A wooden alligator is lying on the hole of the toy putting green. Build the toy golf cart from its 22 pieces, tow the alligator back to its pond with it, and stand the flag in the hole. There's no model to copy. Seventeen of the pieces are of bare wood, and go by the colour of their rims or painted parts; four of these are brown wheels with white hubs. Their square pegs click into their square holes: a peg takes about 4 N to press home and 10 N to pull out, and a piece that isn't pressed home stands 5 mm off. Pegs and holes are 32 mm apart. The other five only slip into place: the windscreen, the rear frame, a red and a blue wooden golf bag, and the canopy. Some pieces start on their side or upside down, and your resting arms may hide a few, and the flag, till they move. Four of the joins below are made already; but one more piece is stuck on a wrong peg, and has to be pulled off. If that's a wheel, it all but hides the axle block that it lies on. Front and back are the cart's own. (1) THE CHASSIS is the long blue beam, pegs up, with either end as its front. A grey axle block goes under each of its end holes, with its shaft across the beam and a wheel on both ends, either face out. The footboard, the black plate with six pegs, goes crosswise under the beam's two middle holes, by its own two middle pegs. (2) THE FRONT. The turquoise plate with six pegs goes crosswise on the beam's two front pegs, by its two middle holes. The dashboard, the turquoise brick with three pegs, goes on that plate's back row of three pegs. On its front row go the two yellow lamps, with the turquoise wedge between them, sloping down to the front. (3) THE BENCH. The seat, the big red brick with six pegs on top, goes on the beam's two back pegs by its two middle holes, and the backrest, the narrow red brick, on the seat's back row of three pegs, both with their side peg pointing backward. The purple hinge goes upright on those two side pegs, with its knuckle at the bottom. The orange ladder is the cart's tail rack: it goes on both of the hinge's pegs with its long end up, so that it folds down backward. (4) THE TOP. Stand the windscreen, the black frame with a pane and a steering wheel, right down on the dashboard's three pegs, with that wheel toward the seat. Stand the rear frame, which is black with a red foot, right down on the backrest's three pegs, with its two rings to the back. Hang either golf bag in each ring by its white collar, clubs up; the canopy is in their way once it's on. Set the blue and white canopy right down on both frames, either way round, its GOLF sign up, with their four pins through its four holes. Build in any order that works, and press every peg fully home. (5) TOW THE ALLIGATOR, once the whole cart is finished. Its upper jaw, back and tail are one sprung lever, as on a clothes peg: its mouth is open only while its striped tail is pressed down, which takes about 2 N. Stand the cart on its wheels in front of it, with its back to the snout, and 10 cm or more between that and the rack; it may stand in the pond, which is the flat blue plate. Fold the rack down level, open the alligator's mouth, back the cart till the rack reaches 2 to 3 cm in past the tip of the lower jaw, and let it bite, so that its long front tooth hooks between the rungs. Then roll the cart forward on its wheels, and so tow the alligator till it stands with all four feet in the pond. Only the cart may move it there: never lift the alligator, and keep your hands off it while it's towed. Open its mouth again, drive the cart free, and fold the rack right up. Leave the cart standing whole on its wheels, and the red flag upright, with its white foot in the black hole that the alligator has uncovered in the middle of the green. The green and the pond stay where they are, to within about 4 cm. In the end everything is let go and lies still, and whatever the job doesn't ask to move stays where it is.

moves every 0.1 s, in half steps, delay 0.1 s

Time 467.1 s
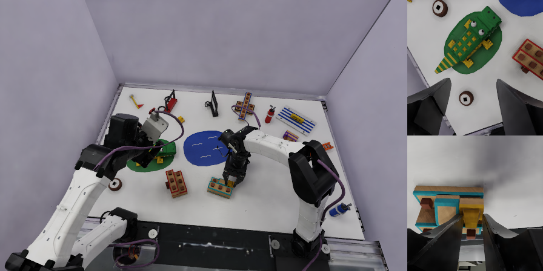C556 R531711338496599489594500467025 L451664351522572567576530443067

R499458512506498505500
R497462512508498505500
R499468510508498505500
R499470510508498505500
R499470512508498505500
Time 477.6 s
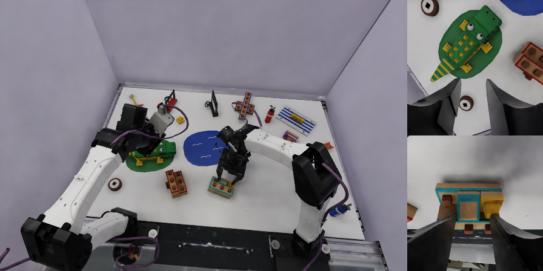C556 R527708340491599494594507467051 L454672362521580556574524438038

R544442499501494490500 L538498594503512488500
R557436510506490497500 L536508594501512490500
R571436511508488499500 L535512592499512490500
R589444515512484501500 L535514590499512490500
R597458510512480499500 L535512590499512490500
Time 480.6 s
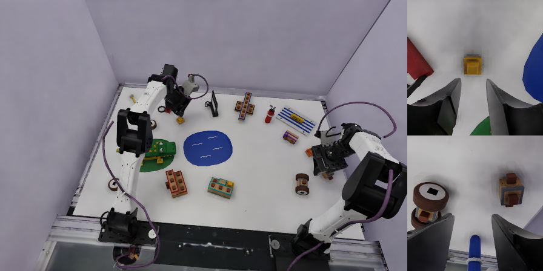C556 R626705349495599515599503517051 L475703424538588529561499421038

R544492537518482502500
R543490535518484502500
R537490532516486500500
R529486533516486502500
R527486533516488502500
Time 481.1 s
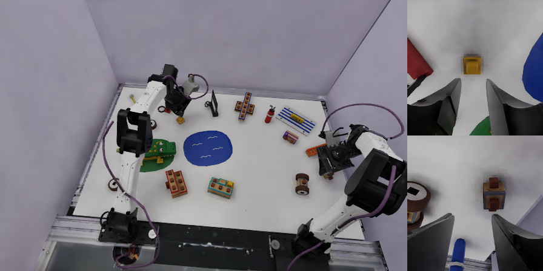C556 R631707351493598517597503523051 L475703424538588529561499421038

R527486531516490502500
R527488529514490501500
R525486529514490501500
R519486530514492499500
R513484528514492501500
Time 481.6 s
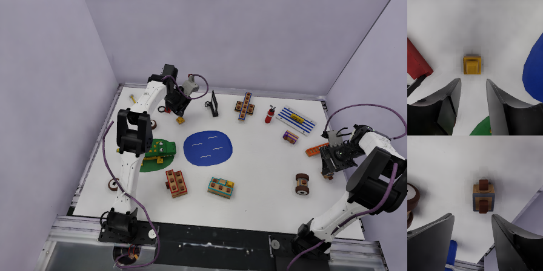C556 R635707352492598518597503525051 L475703424538588529561499421038

R509482525514494501500
R507484525514494501500
R509482525514494501500
R507482525512496501500
R508484521512496501500
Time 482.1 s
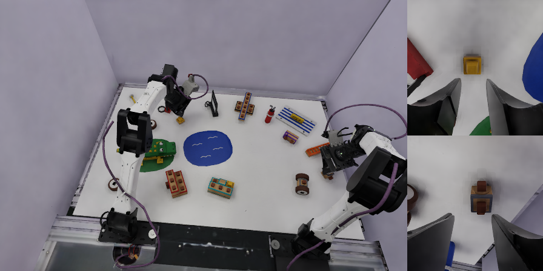C556 R635707353492598520596503527051 L475703424538588529561499421038

R504488517508498501500
R501496506
hold
hold
hold
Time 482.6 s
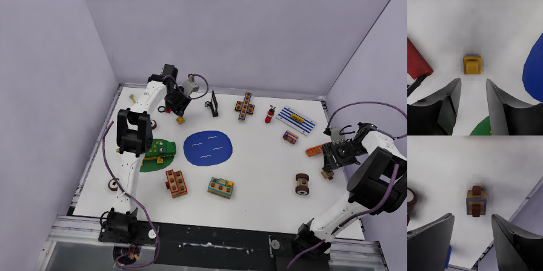C556 R636705355491597524596502528051 L475703424538588529561499421038

hold
L502514504
L501526506
L501536508502500498500
L501538506
L500546500
L500542498
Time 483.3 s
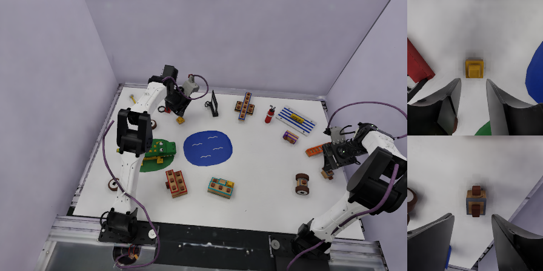C556 R636705355491597524596502528051 L475705425539587531561501421038

L502542498
L502544496
L500544496
L500546496
L501542494
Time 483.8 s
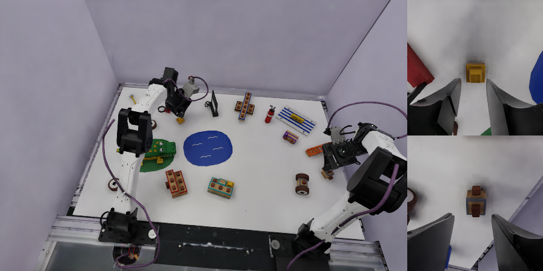C556 R636705355491597524596502528051 L476707426539586532561501421038

L501538494
L501536492
L499538490494500501500
L499538490494500501500
L497534490494500501500
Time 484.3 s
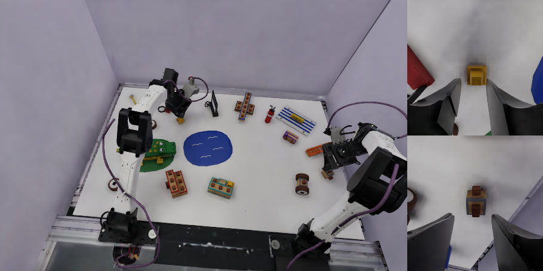C556 R636705355491597524596502528051 L476709426539586532561501421038

L498522496
L500516500
L500512498
L500510498
L500504498
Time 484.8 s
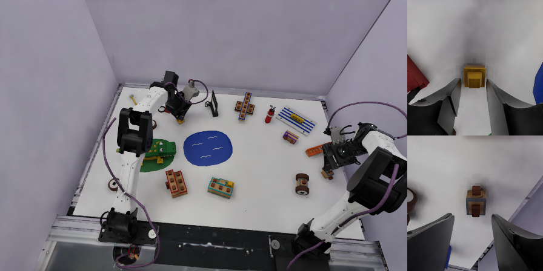C556 R636705355491597524596502528051 L475712426539587531561500421038

hold
hold
L500502500500500500462
L502502500500500500462
L502502500500500500476
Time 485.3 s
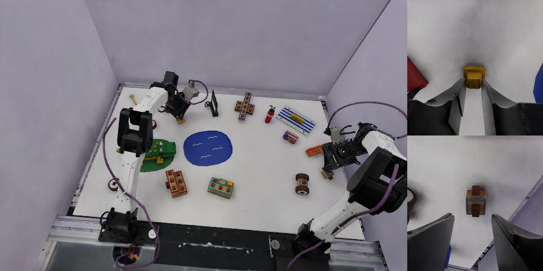C556 R636705355491597524596502528051 L475712426539587531561500421017

L502502500500500500483
L505476488498496502483
L511450475496494502483
L521448450494488503490
L532446423491484505490
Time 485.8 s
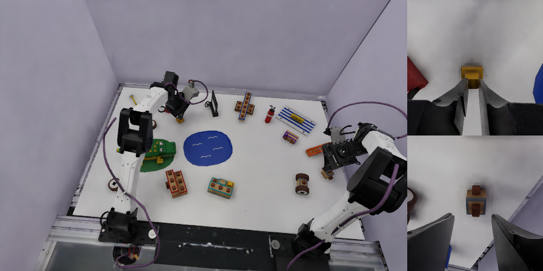C556 R636705355491597524596502528051 L476712425538587530563500422017

L542444402489482507490
L538442430496486504490
L534440443502484502490
L526442442504478502490
L526446428504476504490
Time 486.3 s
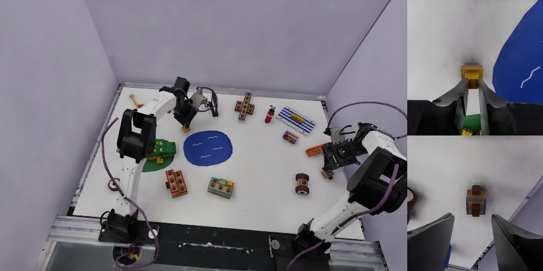C556 R636705355491597524596502528051 L483711408532592524567496426018

L521442454508478503490
L535438455512480501490
L537442454512478499490
L535448435508476501490
L529448453510480499490
